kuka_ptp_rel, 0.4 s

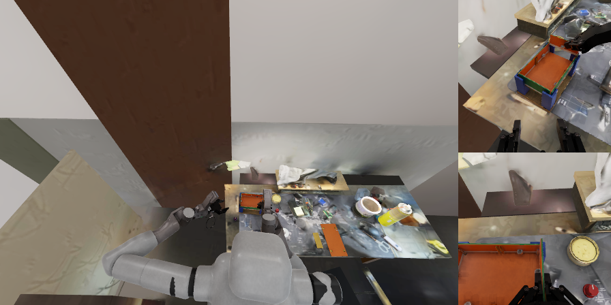R joints 3 11 -29 -118 47 54 -62, 461 -122 111, 77 -4 -64, -5 -100 0, 3. L joints -53 78 80 -120 -62 11 -12, 410 126 159, 47 -73 -50, -84 -55 0, 49. Camera -63 66 1197, 65 3 -76, 4 -100 -1

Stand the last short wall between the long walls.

R: PTP_REL {A1 0.23, A2 1.20, A3 -0.78, A4 0.84, A5 0.44, A6 -1.69, A7 0.16}
R: GRIP(0.0)
L: GRIP(49.7)
